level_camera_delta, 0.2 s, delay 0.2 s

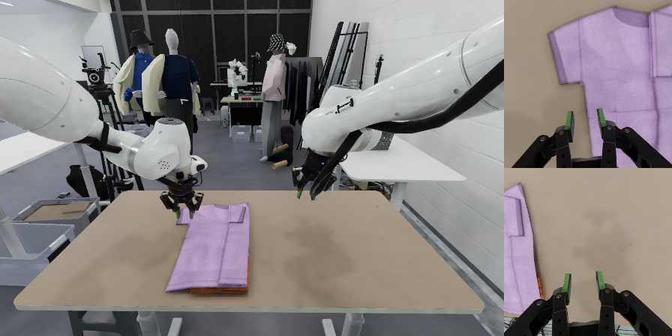R 170 396 686, -17 97 18, 98 17 -1, 36. L -235 485 711, -4 98 18, 100 4 -2, 36. Camera 563, 0 40 92, 100 1 0

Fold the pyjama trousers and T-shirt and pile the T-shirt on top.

R500500500500500500499 L504550501500497500499
